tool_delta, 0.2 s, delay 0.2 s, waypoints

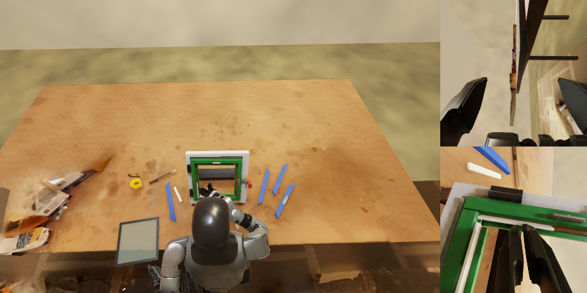R -96 919 347, -72 45 53, -17 -86 49, 4. L -301 1031 28, -70 1 71, 1 100 -1, 82. Camera 1034, 0 84 55, 100 0 0

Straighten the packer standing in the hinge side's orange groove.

R504500505501499500499 L500500500500500499501
